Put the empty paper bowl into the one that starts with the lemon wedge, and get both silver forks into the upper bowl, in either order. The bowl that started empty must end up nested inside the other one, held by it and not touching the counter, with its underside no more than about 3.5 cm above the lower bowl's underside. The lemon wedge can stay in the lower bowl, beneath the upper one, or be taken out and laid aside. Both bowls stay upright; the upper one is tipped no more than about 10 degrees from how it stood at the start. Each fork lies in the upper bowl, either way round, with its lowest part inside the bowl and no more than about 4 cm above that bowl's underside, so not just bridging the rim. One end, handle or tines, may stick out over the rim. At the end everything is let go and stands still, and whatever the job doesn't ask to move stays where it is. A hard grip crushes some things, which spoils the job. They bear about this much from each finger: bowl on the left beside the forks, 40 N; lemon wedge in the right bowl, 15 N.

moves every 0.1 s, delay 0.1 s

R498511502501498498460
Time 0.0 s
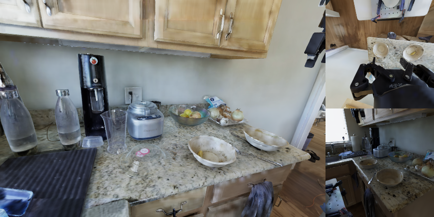C518 R634497371515597521408521466088e681446252

R496522504501496497460
R494535507502493495460
R493543509502491493460
R493545509503490493468
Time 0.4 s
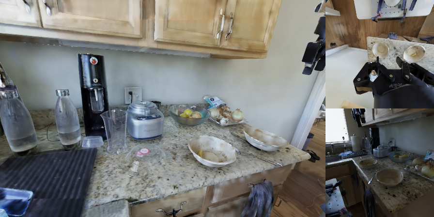C518 R633503372517596521410524464061e681446253

R493546509503490492478
R493546510503489492487
R493545510503489493500
R492545510503489493500
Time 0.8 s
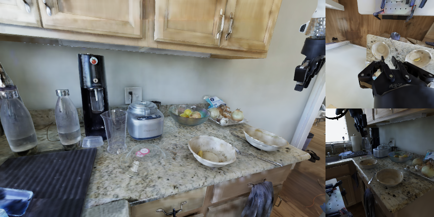C518 R630517374522594525415531457033e679444255

R492546510503489493500
R492545509503490492500
R492546509503490493500
R491546510503491493500
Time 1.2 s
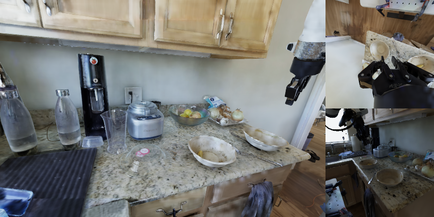C518 R628531377525592530423538449033e676441259

R492545511503492493500
R493546512503493493500
R494547513503493494500
R495547513502493494500
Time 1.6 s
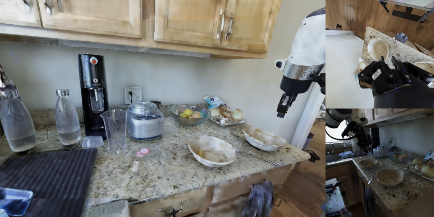C518 R625544379528589535431545443033e671437267

R497548513502493494500
R497548513502493494500
R497545512502493494500
R497534509501495496500
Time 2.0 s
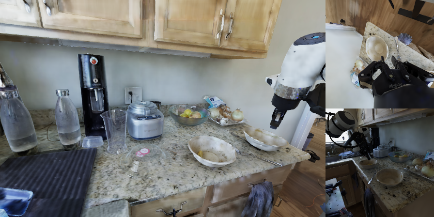C518 R625558381532586540440551439033e662434277

R497529508500496497500
R498524510501496498500
R498520511502496498500
R497518511502496498500
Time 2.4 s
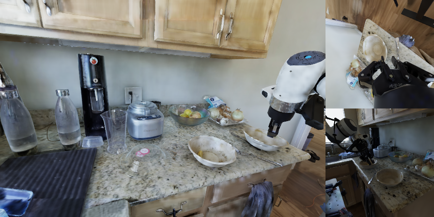C518 R625568382533584543446554436033e656433286

R497515510501497499500
R496512509501498499500
R496510509501498500500
R496510508501498500500
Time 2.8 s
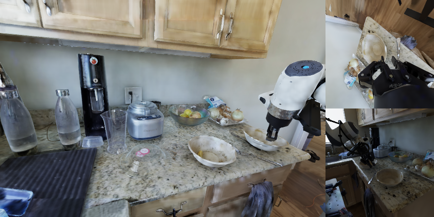C518 R625572383534583545450556434033e653433293

R496509508501498500500
R497509508
R497506507
R497503507
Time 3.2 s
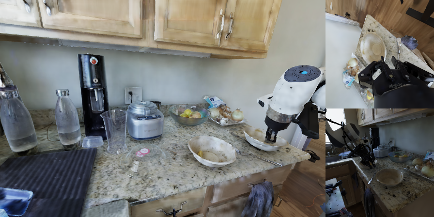C518 R625575384534582546452557433033e653433297

R496500506
R497499506
R497498506
R498498506
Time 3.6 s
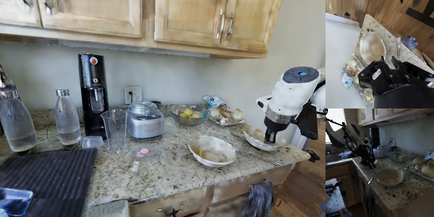C518 R625576384534582545452557433033e652433299

R498499505
R499500503
hold
hold
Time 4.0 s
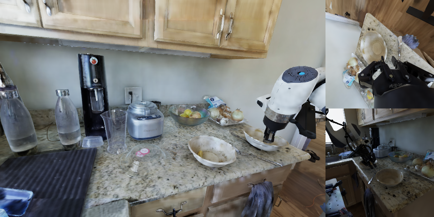C518 R625575386534582546451557434033e652433299

hold
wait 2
R502506503
R505513505
R508522508
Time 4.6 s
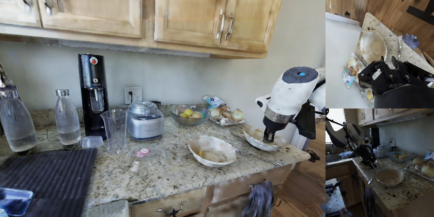C518 R625576386533582547452558434033e652433301

R509527510
R508528511
R507524510
R507520510
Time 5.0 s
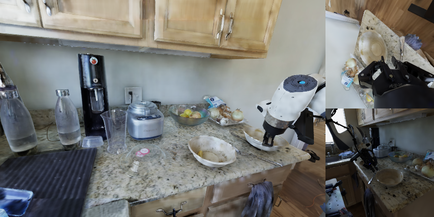C518 R627582388532582547452557434033e653434310

R507516509
R507513508
R506509507
R506508506
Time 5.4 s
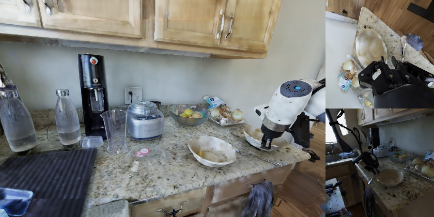C518 R628587390532583546451556433033e655435319

R507507506
R508507506501500497500
R508506505500500497500
R507505504
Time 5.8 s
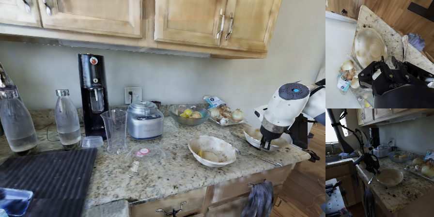C518 R629589391532583546451556433033e655436322

R506503504
R506502503
R506501503
R506500502
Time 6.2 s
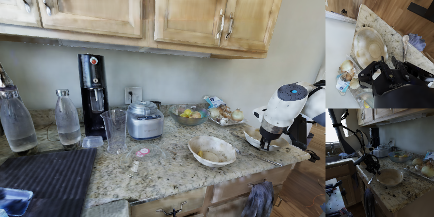C518 R629590392532583546451556433033e655437324

R507500502
R505500502
R503500501
hold
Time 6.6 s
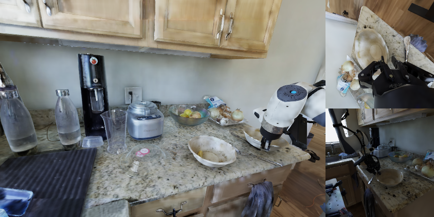C518 R630590393533582546451557434033e656437325

hold
R498499500
hold
hold
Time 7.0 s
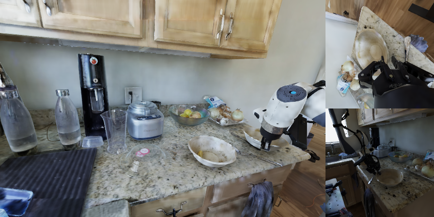C518 R630590393534582546452557434033e655437325

hold
hold
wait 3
R500500499500501500466
R500499499500501500466
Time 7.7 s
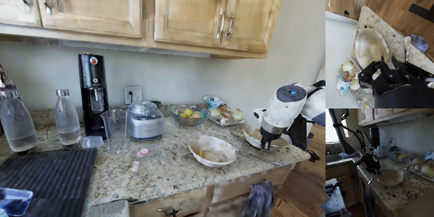C518 R630590393534582546452557433032e655437325

R500499499500501500469
R500499499500501500478
R500498499500500500488
R500498499500500500491
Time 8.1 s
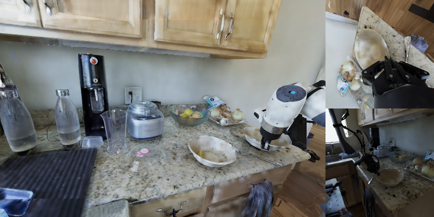C518 R630590393534582546452557434008e655437325

R500498499500500500492
R500498499500500500492
R500498499
R500498499
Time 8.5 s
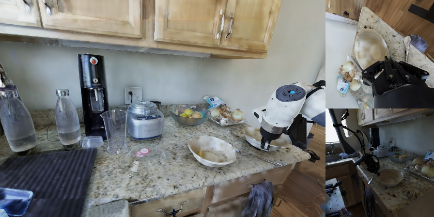C518 R630590393534582546452557434008e655437325

R500498499
R501498499
hold
hold
hold
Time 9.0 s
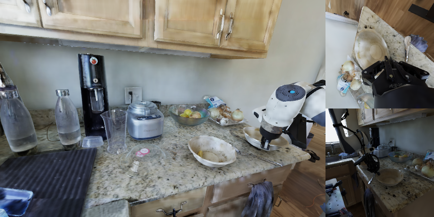C518 R630589393534582546452557434008e655437324

R501500498
hold
hold
hold
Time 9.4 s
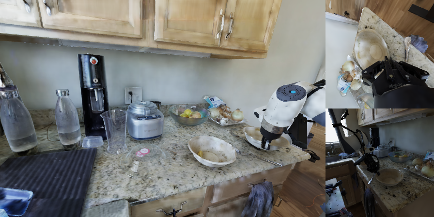C518 R631589392534582546452557434008e655437324

R491490497
R484480495
R472462491
R465448488
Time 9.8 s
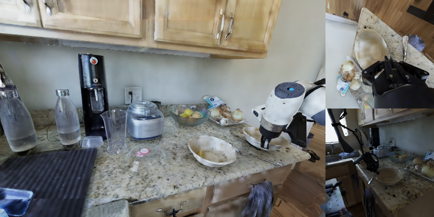C518 R628587391534583544451556433008e654436320

R455444484503498499492
R450446481504498499492
R453462480504498498492
R458477481503499497492
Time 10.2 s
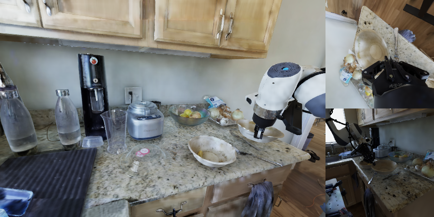C518 R612573386532584545450555433008e651433303

R460489485501500497492
R471497492500501497492
R468501493499503498492
R464505491498504499492
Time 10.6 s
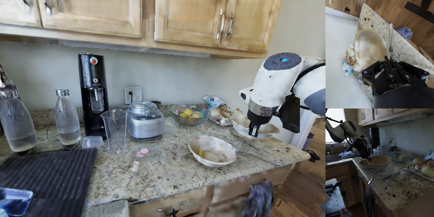C518 R601567380532581549454558433008e650433297

R456507487498504499492
R463507490498504499492
R461507489498503499492
R459507490498503500492
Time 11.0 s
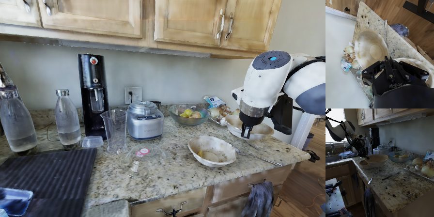C518 R591567376532581548454558433008e648434302

R454506489499503500492
R462506493499503499492
R460506493499503499492
R458507493499503499492
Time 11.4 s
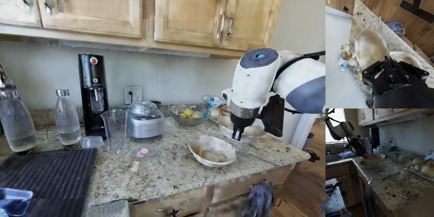C518 R581568371532582547453557433008e645435309

R453507492500503499492
R462507495500503499492
R461508494500504499492
R459508494500504499492
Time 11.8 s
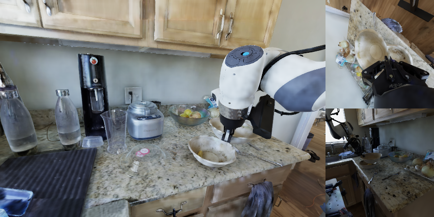C518 R570568366532582547453557432008e641438317

R456508493500503499492
R462509496500503499492
R467511498500504499492
R472513501501504499492
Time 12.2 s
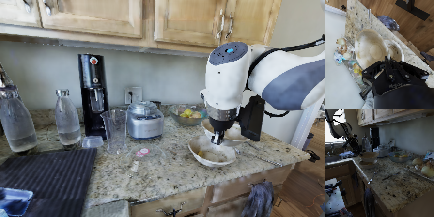C518 R559567361531583547453556432008e636442323

R475514503501504498492
R478514504501504498492
R481513505501504498492
R484512506502503498492
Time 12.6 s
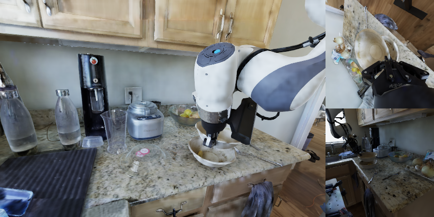C518 R552569359531583546453556431008e632446327

R487511507502503498492
R488510507502503499492
R489510507502504499492
R489510508502504498492
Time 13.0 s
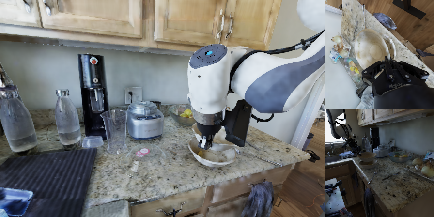C518 R549570358531583546453555431008e629448328

R492509509502504498492
R494509509502503498492
R496509510503503498492
R498508511503503498492
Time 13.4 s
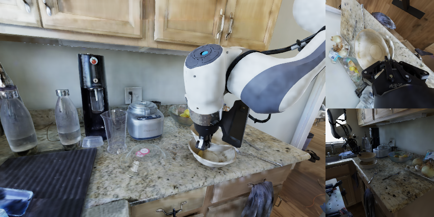C518 R547570357531584545453555431008e627449329

R498508510503503498492
R498508510503504498492
R498508508502503499492
R498506505
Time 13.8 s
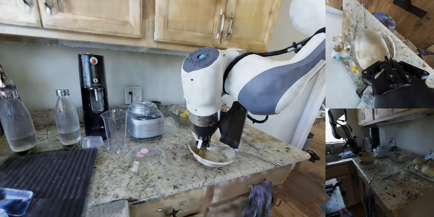C518 R547571359533582546453557433008e626450330

R499503503
R499500501
R500498500
R500497499
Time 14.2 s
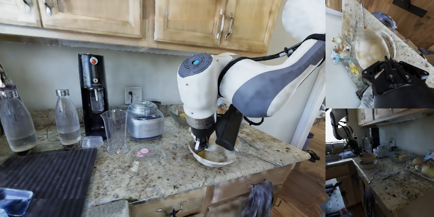C518 R546573360534582546452557434008e625452332

R501497499
R502498500
R502498500
R502498500
R502498500
R502498500
R502498500
R502498500
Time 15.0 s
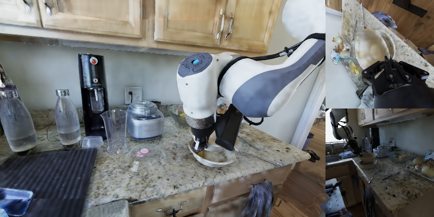C518 R546573360534582546452557434008e625452332

R502499500
R503500500
R503500499
R502501499
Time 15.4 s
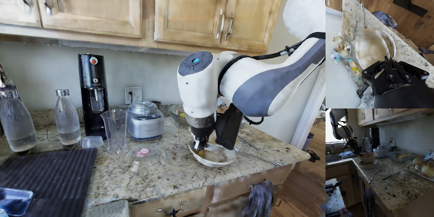C518 R546572360534582547452558434008e625452331

hold
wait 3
R502509499499500502492
R503516498498500503492
R503520498498500504492
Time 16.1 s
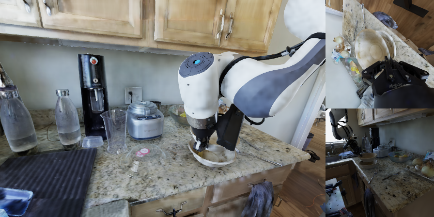C518 R547573360534582547452558434008e625452331

R502520499498500503492
R499519500499500503492
R497517500
R495517500
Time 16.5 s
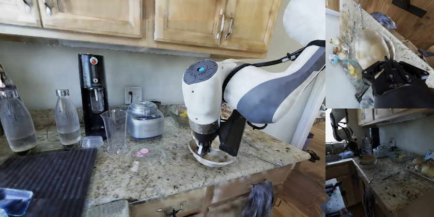C518 R549577359534583545451556434008e625452332

R494517499
R493518499
R492518499
R492517498
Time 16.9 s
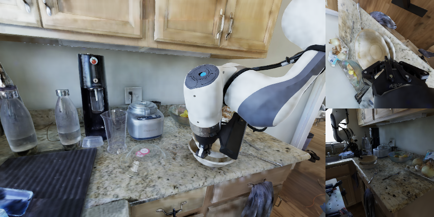C518 R549580360533583546450556434008e625453332

R491514498
R491511498
R491509498499499502514
R491508498499499502511
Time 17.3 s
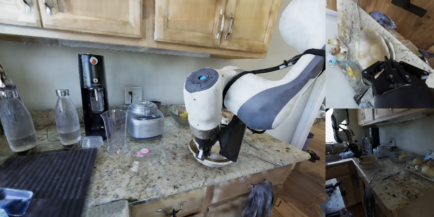C518 R550581360533583545450556434008e624453333

R491508498499499502510
R492508498
R494506499
R495504500
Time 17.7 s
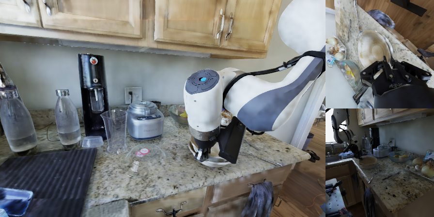C518 R548583359532583545450555433018e624454334

R496501501
R497499501
hold
hold
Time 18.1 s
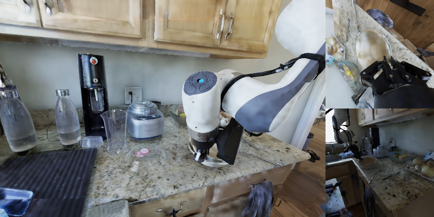C518 R547584359531584545450554433018e623455334

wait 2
R502499500
R502499500
R502499500
R502499500
R502499500
R498488494
R494478488
R503461489497499500500
R514447492494499500500
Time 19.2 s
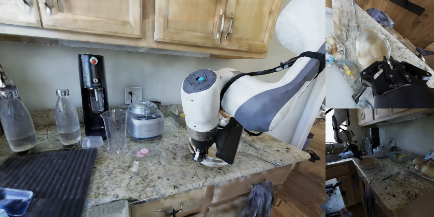C518 R546582358531584544449554433018e624454333

R531452504491498501507
R546463515490498502507
R555478520489498502506
R548489515492498502500
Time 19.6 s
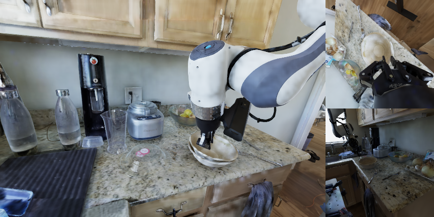C518 R550570358529589536449546427026e632446328

R547497513492498502500
R546501510492497502500
R550503511492497502500
R542501510494498502500
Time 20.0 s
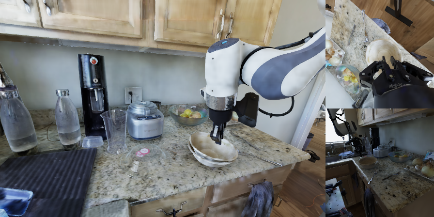C518 R562569364527592527449538423026e640440323

R543502511494498502500
R544504511493498503500
R549506513492498503500
R541504512494498502500
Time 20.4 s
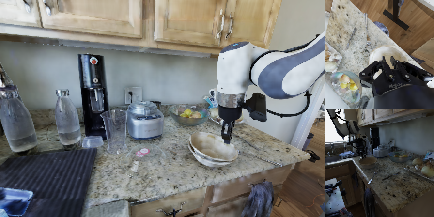C518 R572571368525595519450530419026e645437318

R543505514494498502500
R543506513494498502500
R548508515492498503500
R540506512494498502500
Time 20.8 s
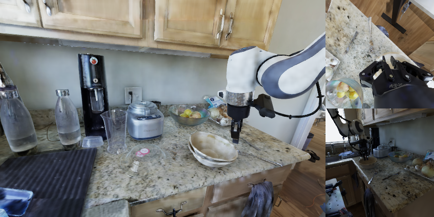C518 R583573373523597511450522416026e648436315

R541506513494498503500
R542507513493498503500
R545507514492499503500
R539506512494499502500
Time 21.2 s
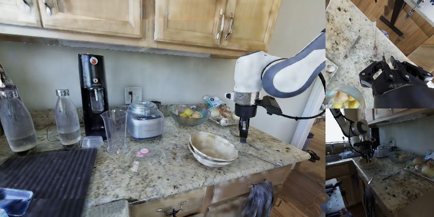C518 R594575377520598503451513414026e650435315

R534506510495499502500
R529506507495499502500
R525506505496499502500
R523505505496499502500
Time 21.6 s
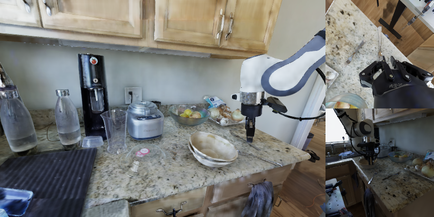C518 R604577381519598497452507413026e652435316

R520505503496499502500
R517505502496500502500
R515505501497500501500
R513506500497500501500
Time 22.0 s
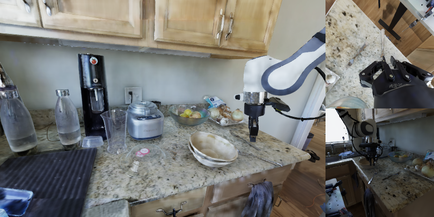C518 R608577384518598495453504412026e653435317

R513506499496500501500
R513506500496500501500
R512505499497500501500
R509504498497500501500
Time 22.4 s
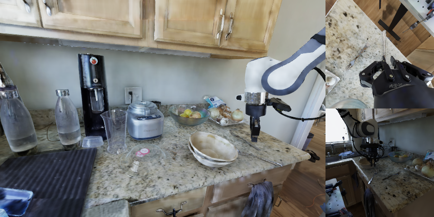C518 R611578385518598493453502412026e653435318

R506503497
R505503496
R504503496
R504503496
